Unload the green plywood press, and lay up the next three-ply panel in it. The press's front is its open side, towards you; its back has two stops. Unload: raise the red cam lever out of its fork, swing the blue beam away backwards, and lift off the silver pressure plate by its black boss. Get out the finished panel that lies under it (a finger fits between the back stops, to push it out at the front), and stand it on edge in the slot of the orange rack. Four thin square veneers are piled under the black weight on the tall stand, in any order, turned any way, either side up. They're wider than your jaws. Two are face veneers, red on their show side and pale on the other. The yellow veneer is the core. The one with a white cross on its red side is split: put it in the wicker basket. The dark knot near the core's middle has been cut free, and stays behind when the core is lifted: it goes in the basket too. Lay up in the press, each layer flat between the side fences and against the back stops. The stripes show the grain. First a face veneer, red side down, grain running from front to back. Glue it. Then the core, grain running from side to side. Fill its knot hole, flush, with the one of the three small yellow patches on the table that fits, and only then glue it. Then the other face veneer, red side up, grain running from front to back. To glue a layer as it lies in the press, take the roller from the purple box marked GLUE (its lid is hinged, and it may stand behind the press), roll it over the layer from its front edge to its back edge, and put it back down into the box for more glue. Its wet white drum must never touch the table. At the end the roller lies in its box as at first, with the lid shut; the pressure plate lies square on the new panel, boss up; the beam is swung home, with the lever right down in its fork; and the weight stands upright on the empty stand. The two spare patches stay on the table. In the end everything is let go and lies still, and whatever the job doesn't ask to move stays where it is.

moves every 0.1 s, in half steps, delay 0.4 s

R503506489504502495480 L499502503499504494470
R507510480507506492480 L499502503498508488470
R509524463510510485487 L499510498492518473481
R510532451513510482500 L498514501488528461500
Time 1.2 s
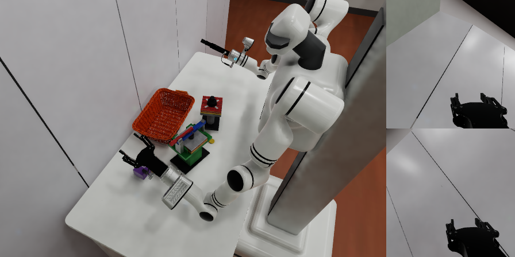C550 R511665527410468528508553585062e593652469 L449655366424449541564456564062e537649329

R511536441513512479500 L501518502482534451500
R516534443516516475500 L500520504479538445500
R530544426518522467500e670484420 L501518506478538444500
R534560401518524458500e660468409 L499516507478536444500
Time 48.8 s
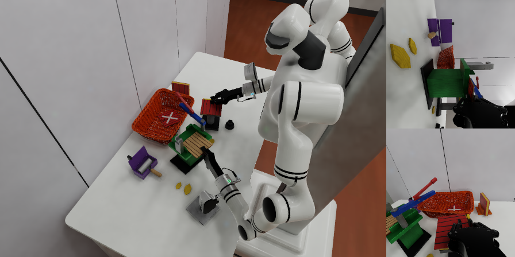C550 R520696454409542508514512598024e645639444 L508697391457500590500400500018e554645309

R535468492462508514500 L521502488500500500479
R564466479422516525500 L509502495500500500479
R575486470411520524500 L497498506500500500489
R567498456409520525500 L489498513
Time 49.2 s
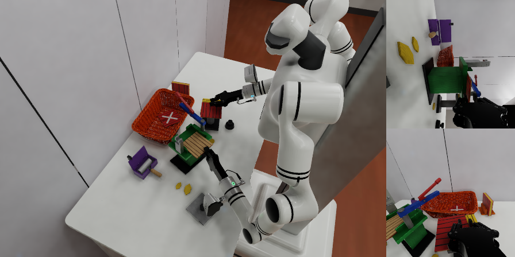C550 R519693451409541508515512598024e647637442 L513696387457499590500400499020e556645309

R548522446407516526500 L482500517
R531536444407514526500 L477500520
R501536452420508526500e428570498 L477498520
R479526461430504527500e404578491 L478498519
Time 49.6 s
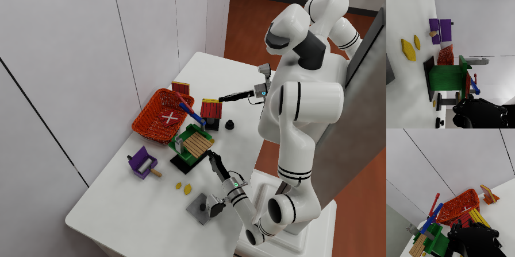C550 R531688444403525500518571568024e650634445 L514696388457499590500400499000e557645309

R472512474453502522500 L482500517
R473502485472500515500 L487500514
R483498494487500509500 L492500507
R492498498 L496498502
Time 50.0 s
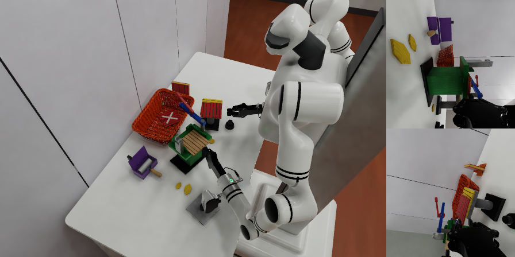C550 R536698435400508498507599512024e641642446 L509697392457500590500400500000e555645309

R497496499
hold
hold
hold
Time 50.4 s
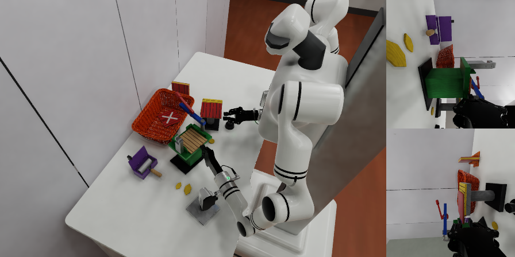C550 R532698433400500497500600500024e631649445 L508697394457500590500400500000e554645310

R491502500500492500500 L505496493
R483504502500486500500 L515492485
R476504502502490499500 L507500459483502502500
R472502499 L498508439468504504500
R476500497 L475520418448508506533
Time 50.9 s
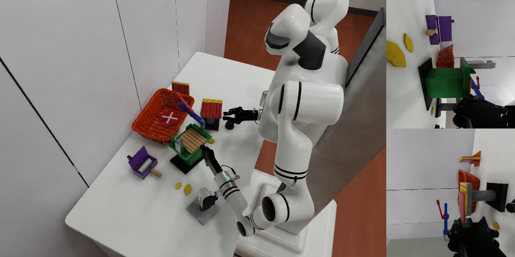C550 R531698433400500496500600499024e631649446 L508696393457499590500400499000e554643307

R478502498 L460530415438514507533
R487502498500500500476 L445532421434518505525
R495500498500500500476 L441536430433520503507
R500502500500500500488 L431530449436524504500
